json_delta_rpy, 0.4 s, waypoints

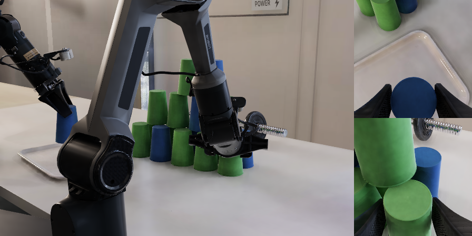R 429 -214 60, 78 45 -44, 50 -87 0, 49. L 212 105 139, 43 -35 -83, -63 -78 0, 45. Camera -298 -728 321, 71 67 -21, 68 -73 0

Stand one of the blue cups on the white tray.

{"right": {"position": {"x": -0.1, "y": 0.0, "z": 0.0}, "rotation": {"roll": 0.0, "pitch": -0.1, "yaw": 0.0}, "grip": 0.45}, "left": {"position": {"x": 16.2, "y": -2.7, "z": -50.4}, "rotation": {"roll": -0.3, "pitch": -0.3, "yaw": 1.6}, "grip": 0.41}}
